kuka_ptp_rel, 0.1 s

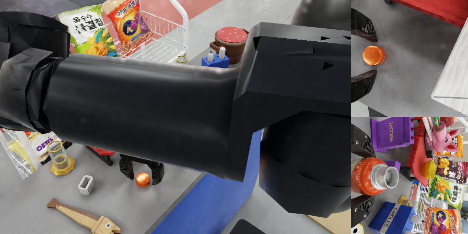R joints -16 -79 93 -105 -45 -42 -30, 312 -283 64, 85 34 -41, 38 -92 2, 66. L joints -93 23 -126 -98 101 53 16, 349 109 8, 0 0 -100, -93 -37 0, 59. Camera -13 426 726, 44 -55 -71, -78 -62 0

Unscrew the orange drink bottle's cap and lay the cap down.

R: PTP_REL {A1 -0.02, A2 0.03, A3 -0.01, A4 -0.02, A5 0.03, A6 0.08, A7 -0.09}
R: GRIP(93.6)
L: PTP_REL {A1 0.30, A2 0.22, A3 0.44, A4 0.01, A5 -0.12, A6 0.21, A7 0.09}
L: GRIP(60.0)
